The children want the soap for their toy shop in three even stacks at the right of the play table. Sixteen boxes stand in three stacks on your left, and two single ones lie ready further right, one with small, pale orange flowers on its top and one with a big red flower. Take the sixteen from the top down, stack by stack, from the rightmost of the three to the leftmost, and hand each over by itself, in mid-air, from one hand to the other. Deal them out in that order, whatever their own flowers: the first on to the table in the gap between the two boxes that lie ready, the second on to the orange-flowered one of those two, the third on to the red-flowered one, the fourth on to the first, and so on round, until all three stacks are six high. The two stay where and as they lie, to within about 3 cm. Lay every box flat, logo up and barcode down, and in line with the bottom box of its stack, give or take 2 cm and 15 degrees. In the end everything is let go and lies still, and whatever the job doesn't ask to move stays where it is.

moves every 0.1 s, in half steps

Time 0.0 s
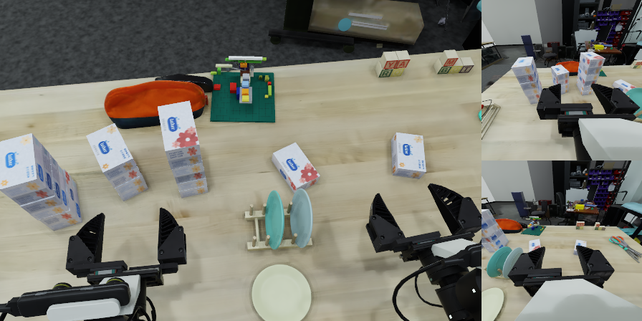C560 R572653326483510598598498517093 L453649312489504599599503510094

L504488502494498499490
L508478503488496499490
L519440514476492495500
L523386525475484493500
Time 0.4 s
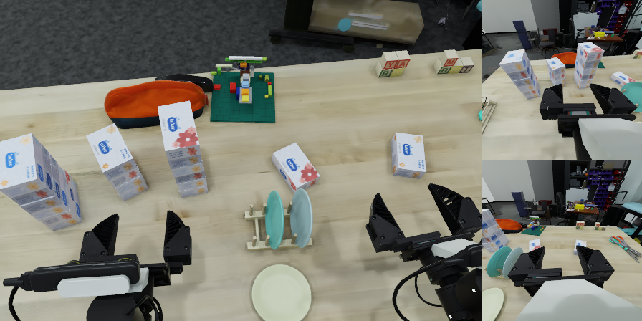C560 R572653326483510598598498517093 L458651314493522597600504506084

L526364541473478491500
L518368552473470489500
L517380562475466487500
L526386571478466485500
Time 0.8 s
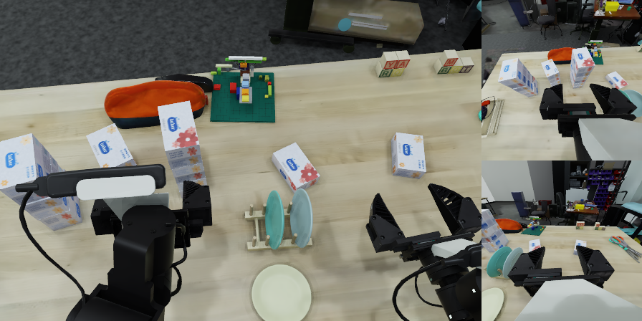C560 R572653326483510598598498517093 L465638322486548587599507512084

L533406580490472485500
L538422587500478484500
L528460570508484487500
L520490553509490491500
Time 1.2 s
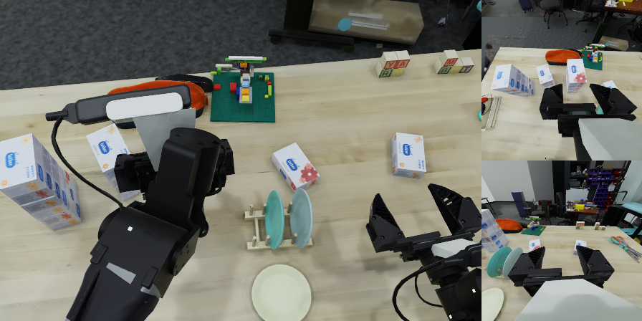C560 R572653326483510598598498517093 L472634335481555581598504520084

L507496531511492493500
L500500518508494497500
L497502506504496498500
L496502502
